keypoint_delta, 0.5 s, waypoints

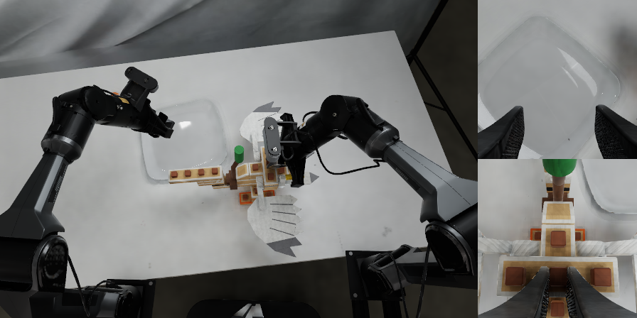R 40 665 281, -52 85 -4, -8 0 100, 13. L -219 633 380, 32 87 38, 82 -5 -58, 51. Camera 840, -5 92 40, 100 6 0

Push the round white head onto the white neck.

R500498500498499514500498489 L414542582477482577445507488
